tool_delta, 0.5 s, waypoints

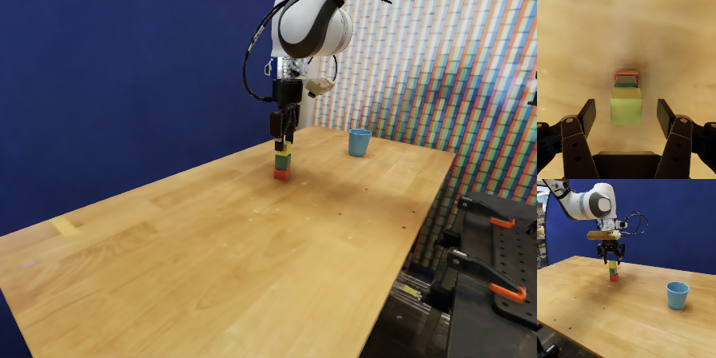R 49 230 706, 0 100 0, 43 0 90, 69. Camera 327, 1 42 91, 100 -3 0

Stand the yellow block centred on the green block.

R483496429500499500519
